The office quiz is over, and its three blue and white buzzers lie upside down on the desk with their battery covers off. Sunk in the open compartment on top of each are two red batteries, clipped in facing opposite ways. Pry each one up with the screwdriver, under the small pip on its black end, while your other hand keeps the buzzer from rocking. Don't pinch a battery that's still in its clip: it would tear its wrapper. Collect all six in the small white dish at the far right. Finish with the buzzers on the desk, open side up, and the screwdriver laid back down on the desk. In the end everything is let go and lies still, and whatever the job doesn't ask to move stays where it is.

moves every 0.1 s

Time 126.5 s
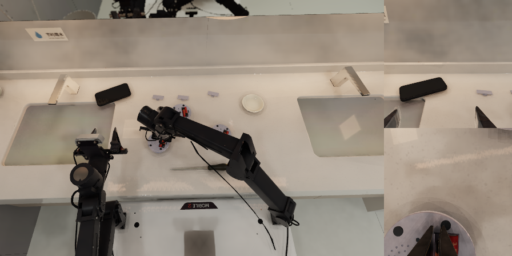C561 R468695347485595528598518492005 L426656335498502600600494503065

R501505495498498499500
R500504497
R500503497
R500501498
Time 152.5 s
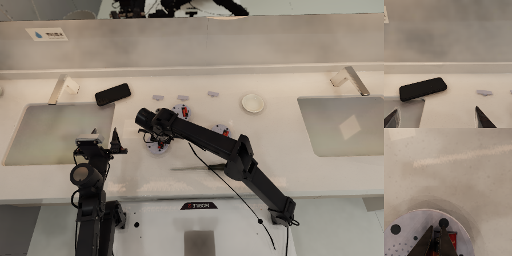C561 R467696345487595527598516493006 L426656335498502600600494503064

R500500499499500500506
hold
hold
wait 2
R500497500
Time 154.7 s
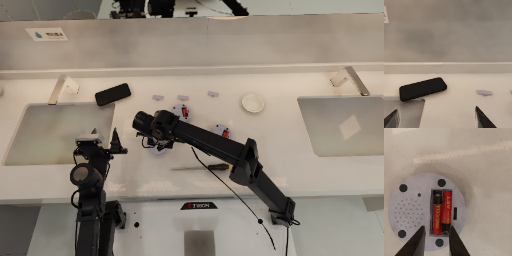C561 R469687337486596526598516493020 L426656335498502600600494503064

hold
hold
hold
R499506506
R498511512
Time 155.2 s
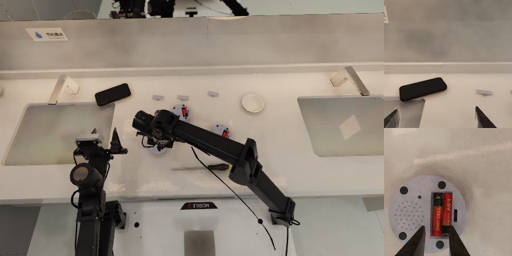C561 R469688338487596526598516492020 L426656335498502600600494503064

R497516514499499499500
R495516514
R495513506
R495511501
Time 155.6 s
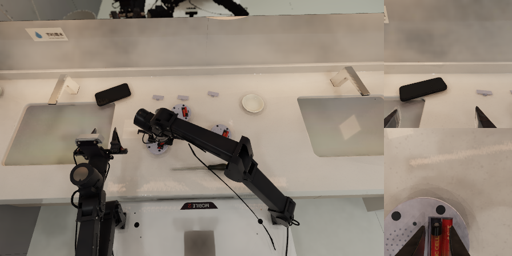C561 R468693342488596526599514492020 L426656335498502600600494503064

R496507498
R496505498
R497503498
R497501498
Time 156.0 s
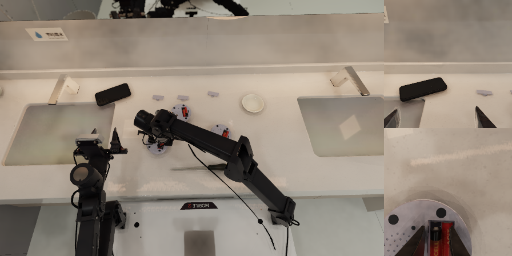C561 R468695343488596526599514492020 L426656335498502600600494503064

R497501497499498501487
R497501497499498501487
R497501497499499501493
R498500498
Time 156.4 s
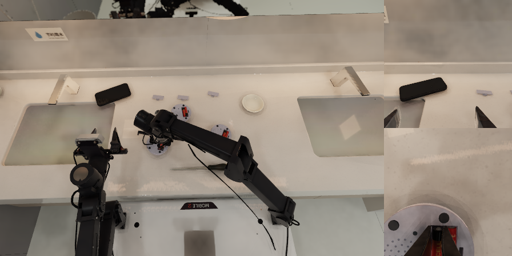C561 R467695342488596526599514493009 L426656335498502600600494503064

R498500498
R499500498
R499500498
R499500498
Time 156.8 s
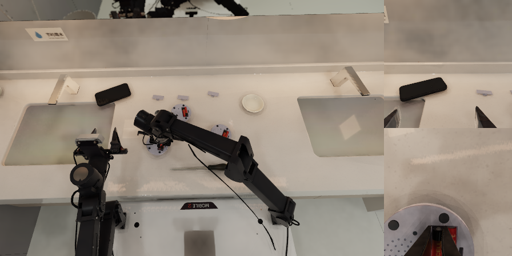C561 R467695342487596526599515493009 L426656335498502600600494503064

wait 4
R500498500
R500495500
R501490501
R504489504
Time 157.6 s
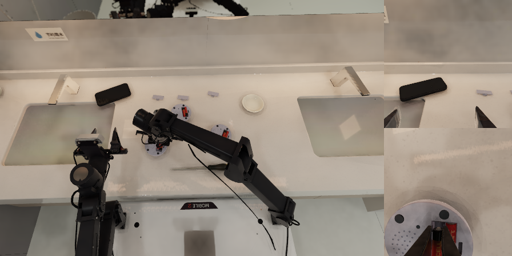C561 R466692341485596525598517494009 L426656335498502600600494503064

R516487510501501496500
R528485515502502493500
R549491525502502493500
R566496533503502494500
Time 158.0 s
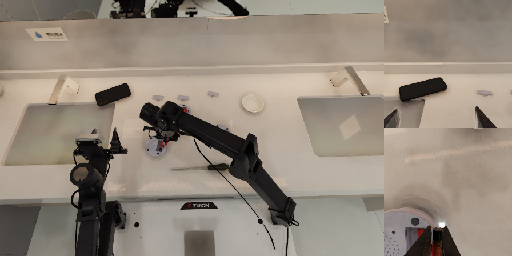C561 R478689345492597523599510493009 L426656335498502600600494503064

R570495539504502497500
R566495540504501498500
R564498536503499497500
R565498534503499497500
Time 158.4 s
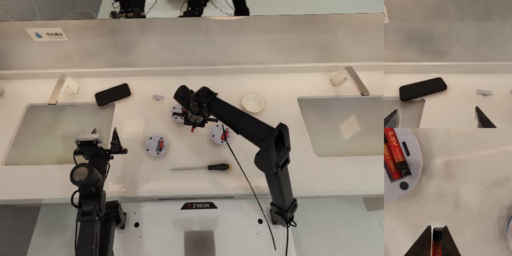C561 R504689359495597525599507490009 L426656335498502600600494502064

R567498535503500496500
R567498535503500496500
R568499534503499496500
R568499533503499496500
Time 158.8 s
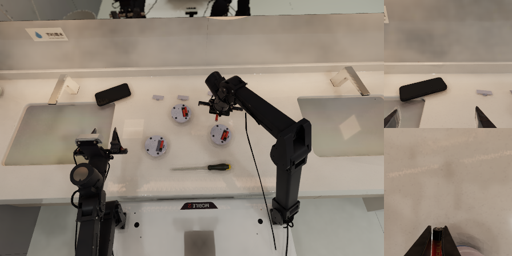C561 R529689372499597526599504489009 L426656335498502600600494502064

R568498534503499496500
R568499533502500496500
R566502532502500496500
R564506531501499495500
